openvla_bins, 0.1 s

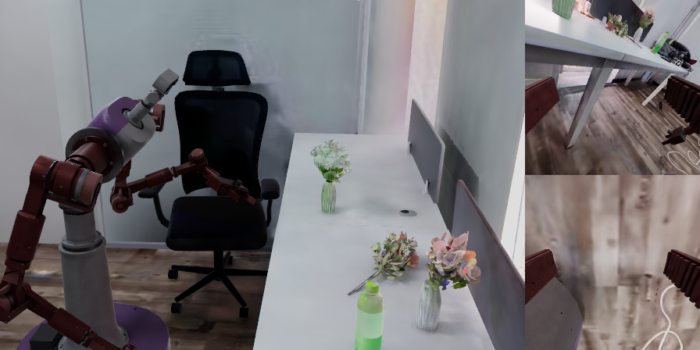R -352 796 1820, 12 94 33, -9 34 -94, 92. L -69 97 2338, 63 42 -65, -64 -19 -75, 92. Base. Camera 902, 0 -94 -34

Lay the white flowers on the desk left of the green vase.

128 128 128 128 128 128 255 126 109 120 124 136 116 255 128 128 128
